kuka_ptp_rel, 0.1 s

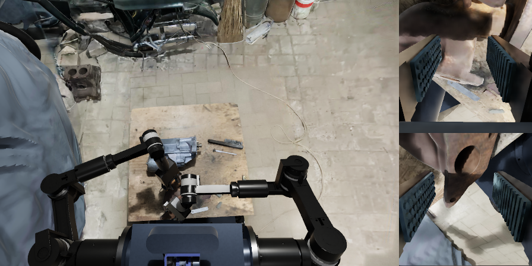R joints -30 96 -86 64 73 132, 146 111 96, -7 30 -95, -66 -72 -18, 50. L joints 9 68 -87 87 -86 63, 283 99 127, -18 -8 -98, 78 -62 -9, 40. Camera 68 -48 1346, 37 1 -93, -1 -100 -2

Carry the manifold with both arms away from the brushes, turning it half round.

R: PTP_REL {A1 -0.08, A2 -1.06, A3 -1.36, A4 -0.91, A5 0.25, A6 -2.26}
R: GRIP(49.0)
L: PTP_REL {A1 0.22, A2 -0.92, A3 -1.24, A4 0.29, A5 -0.15, A6 -2.72}
L: GRIP(46.4)
